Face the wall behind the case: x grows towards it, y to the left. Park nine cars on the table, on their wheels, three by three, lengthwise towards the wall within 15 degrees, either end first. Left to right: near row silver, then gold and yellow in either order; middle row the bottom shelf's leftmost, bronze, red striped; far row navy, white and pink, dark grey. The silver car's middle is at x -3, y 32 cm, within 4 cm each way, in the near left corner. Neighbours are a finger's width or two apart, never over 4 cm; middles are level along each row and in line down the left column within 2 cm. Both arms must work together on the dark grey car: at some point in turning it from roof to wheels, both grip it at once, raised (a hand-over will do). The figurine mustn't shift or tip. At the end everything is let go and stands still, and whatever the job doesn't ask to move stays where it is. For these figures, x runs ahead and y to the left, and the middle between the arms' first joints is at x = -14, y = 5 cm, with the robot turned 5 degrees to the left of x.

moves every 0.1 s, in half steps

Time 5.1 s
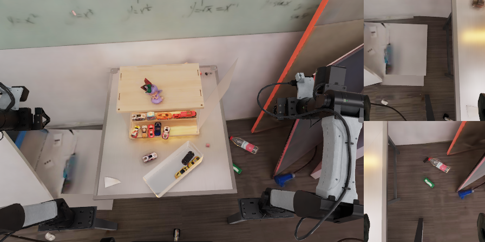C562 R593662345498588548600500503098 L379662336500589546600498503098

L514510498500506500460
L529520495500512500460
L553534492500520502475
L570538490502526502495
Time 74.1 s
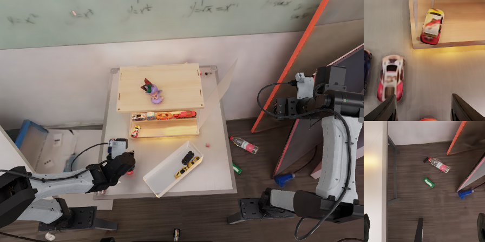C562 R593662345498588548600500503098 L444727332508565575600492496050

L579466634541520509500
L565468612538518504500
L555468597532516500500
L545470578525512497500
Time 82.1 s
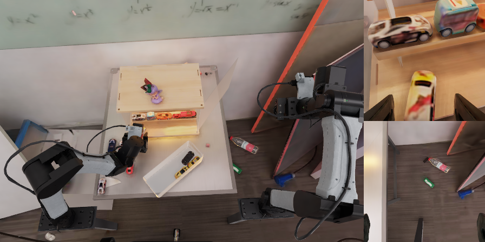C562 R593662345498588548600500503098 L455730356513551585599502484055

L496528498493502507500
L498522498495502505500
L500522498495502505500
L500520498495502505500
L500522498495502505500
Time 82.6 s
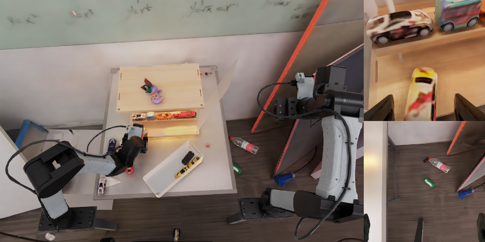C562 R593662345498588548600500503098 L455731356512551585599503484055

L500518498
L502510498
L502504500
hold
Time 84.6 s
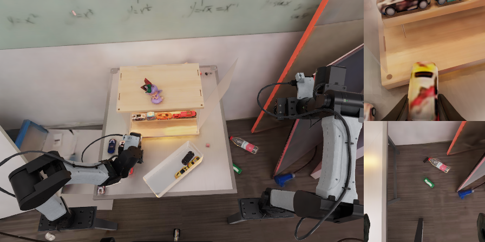C562 R593662345498588548600500503098 L451729342513555583598505482026

L389472402502472498490
L377482401502466498490
L370496404502464500490
L368506408502464504490
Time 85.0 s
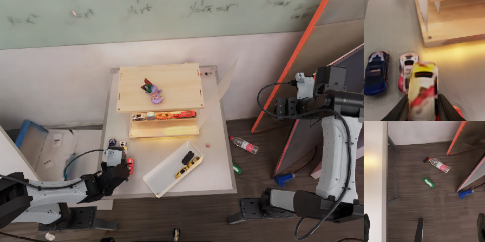C562 R593662345498588548600500503098 L436726326506555583600502492026

L384518426501468506490
L398528442503472506490
L424536465505478507490
L444538481507482505490
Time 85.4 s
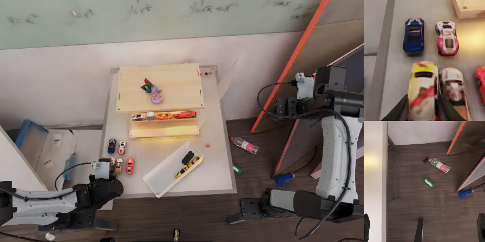C562 R593662345498588548600500503098 L425732316497557582600504501026

L466530496510486503490
L481520504510490499490
L491502507511494495490
L494498503509496495490
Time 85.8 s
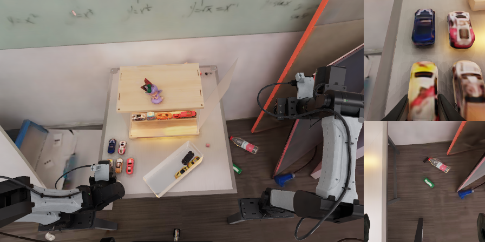C562 R593662345498588548600500503098 L423735316494555583600505504026

L488500499
L486502498
L484502498
L484502496
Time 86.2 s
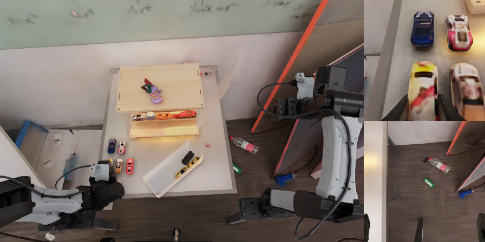C562 R593662345498588548600500503098 L423735317494554584600503505026

L484502496
L488504497
L490504497
L494504497
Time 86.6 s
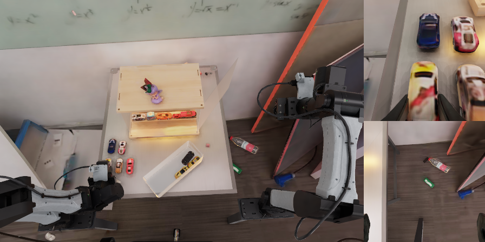C562 R593662345498588548600500503098 L422735317493552585600504506026

L496504496
L498504496
L500504498
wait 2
L502498498498500496490
L504492498501500494490
L504492498
L506492501
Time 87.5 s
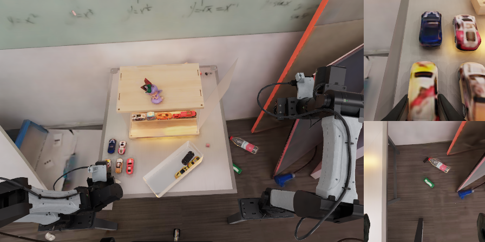C562 R593662345498588548600500503098 L421735316493553584600503506026

L506494503
L508492503
L508492503
L507492505
L507494505
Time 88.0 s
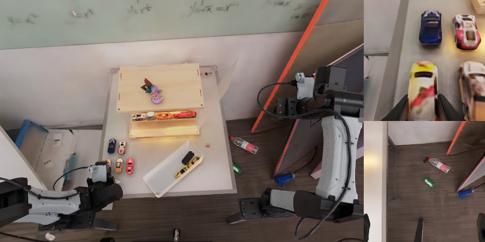C562 R593662345498588548600500503098 L421735316493553584600503506026

L505494505
L505494505
L505494505
L507494505
L508494503
L506494503
L504496502
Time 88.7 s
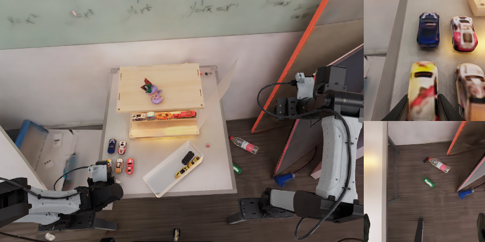C562 R593662345498588548600500503098 L422735316494553584600502506026

hold
hold
hold
hold
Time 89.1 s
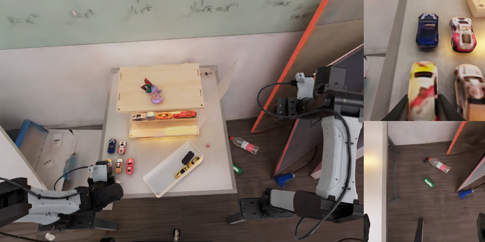C562 R593662345498588548600500503098 L422735316494553585600502506026

R486506496498492500460 L498502500
R475512493496484502460 L498506500
R453522485494470501460 L498504500500500502516
R434530478490458503479 L496504500500500502516
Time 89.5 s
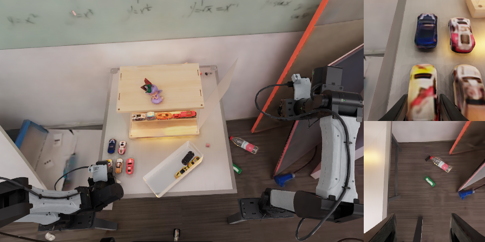C562 R592663345496589546600500507050 L423735316494553585600501506029

R409536469487440505488 L494502499500500502512
R394540463485430504500 L494502499
R382548456482422502500 L498494500502500498500
R379552452480418502500 L502488500503500492500
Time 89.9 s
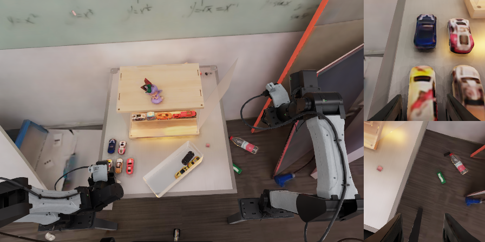C562 R576670341482591536592503538038 L423734316495553585600501506040

R383552450480418500500 L510474503506500485500
R385558450478418497500 L512466503507500479500
R387564453477418493500 L513450506507500471500
R389566453477418491500 L513436508508502465500
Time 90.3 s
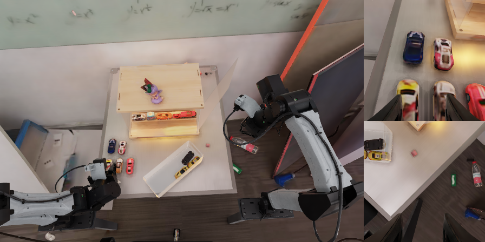C562 R555678334472595515564506577038 L427726318504547588598483505040

R393566453479420490500 L478420516488508480500
R397566452481420488500 L443414526470514500500
R399568452483420488500 L410422530451524526500
R400570456485420486500 L403448519434538545500
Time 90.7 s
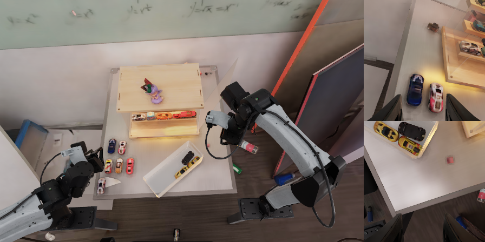C562 R538689327477597495527511595038 L415703327504549587595471512040

R402570458489420487500 L415494500425548554500
R400568462491420487500 L435512488424552546500
R409560469495426487500 L464520480434552533500
R418554474497430488500 L478516481445544520500
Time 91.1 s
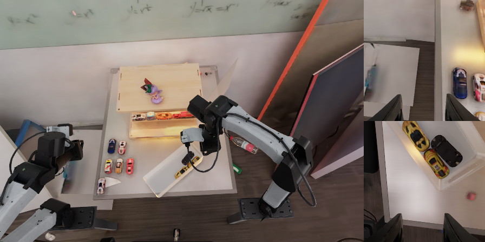C562 R521700321488598482489516598038 L400699331497574568600497508040

R426554477500434486500 L496512481465534510500
R430554476500436486500 L510512481480526502500
R433558474500436484500 L518510484488520497500
R435560472500436484500 L515508490493512495500
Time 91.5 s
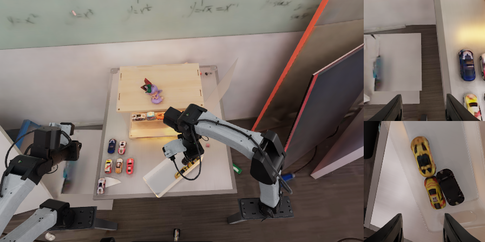C562 R509708318498598481463517591038 L399701329500580559600502498040

R446552476500444484500 L513504493495508495500
R460544477500452484500 L510502497496506496500
R480532482500464484500 L508500499498504496500
R490526483498472484500 L506498501
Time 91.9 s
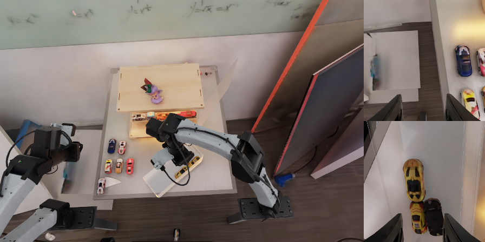C562 R498716316506599484441516579038 L400701328503582558600501495040

R506518485496482485500
R514512485496488485500
R520506486495492487500
R520504486495494487500
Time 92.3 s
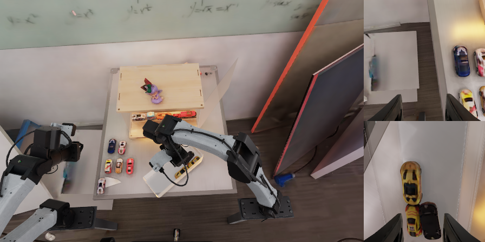C562 R497718316508599485437516576038 L400701329503582558600500494040

R518504486495496487500
R518506486493496487500
R516506488495496489500
R511506491497498492500
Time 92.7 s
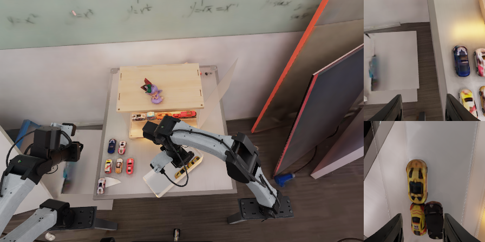C562 R499718314512598484437520575038 L400701329503582558600500494040

R507502495
R504500496
hold
hold
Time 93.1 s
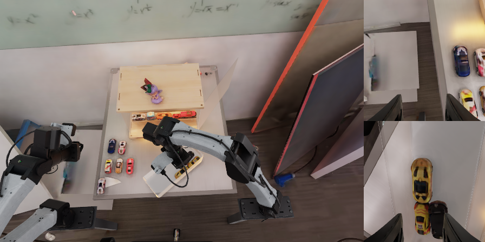C562 R499718314514598483437522574038 L400701329503582558600500494040

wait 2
R498512504
R497524506498500502500
R499540506
R501556506496500500500
R508564497
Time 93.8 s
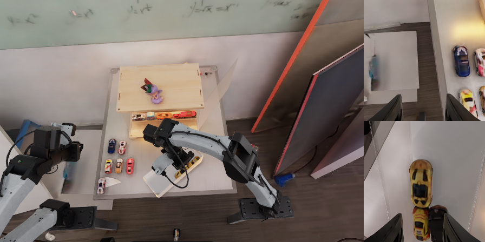C562 R500723313516597483437523574038 L400701329503582558600500494040

R509564493494502501500
R509560489
R503552488495502505500
R497550492497502508500
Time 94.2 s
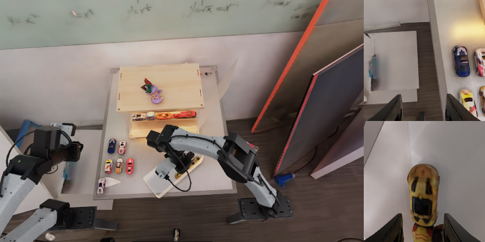C562 R503731312518596481438526573038 L400701329503582558600500494040

R496548496497502508500
R494544497497502506500
R494542497497502506500
R494532497
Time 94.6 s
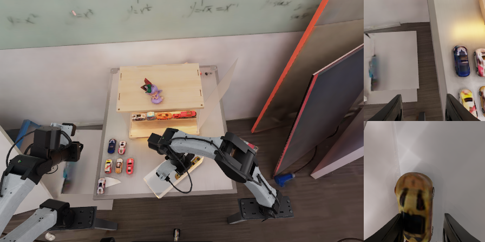C562 R503737312517597481437525574038 L400701329503582558600500494040

R496522496
R496518498
R496518498
R496518498
R496518498
R496518498
R496518498
R491508505
R485500510
R485500510498502504483
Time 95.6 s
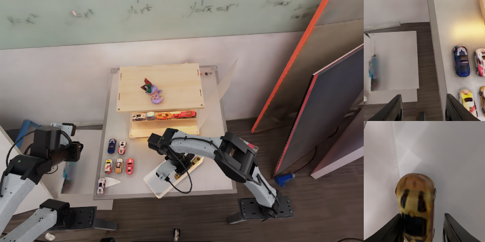C562 R502737312516597481437525574034 L400701329503582558600500495040

R487500509498502504483
R496504504498500502491
R500504502498500500493
R500504502498500500493
R500504502498502502493
R491494495
R483486488
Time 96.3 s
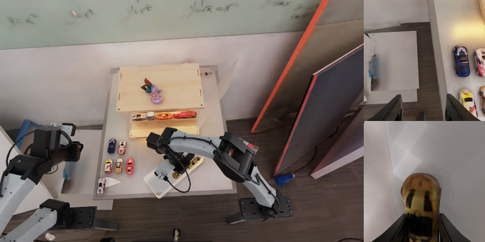C562 R501737312515597481437525574028 L400701329503582558600500495040

R484470486
R487454486
R496456485
R502466486
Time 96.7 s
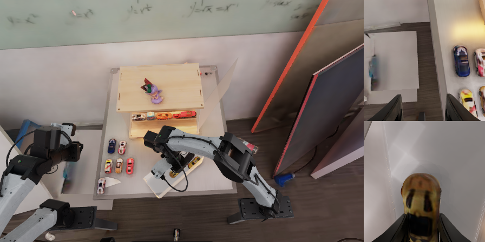C562 R498734312514597481437523574028 L400701329503582558600500495040

R506476487
R506480487
R503480488
R501480488
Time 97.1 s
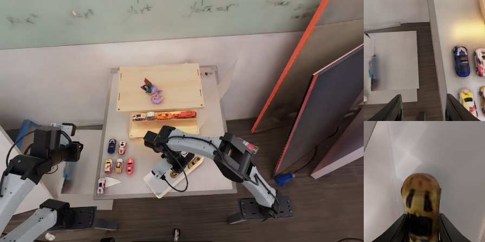C562 R499733312515597480437525574028 L400701329503582558600500495040

R501482490
R499482494
R496484500
R496484502
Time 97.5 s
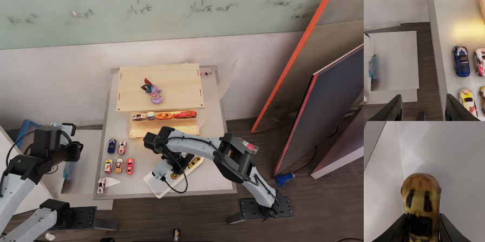C562 R499733310517596479438527574028 L400701329503582558600500495040

R496486504
R496488502
R498494502
hold
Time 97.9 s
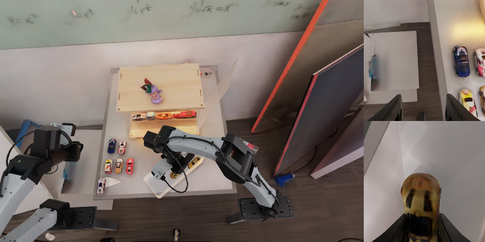C562 R499731311515597480438525574028 L400701329503582558600500495040

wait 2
R500492500
R500482500
R496466502496500504490
R492454501495500507490
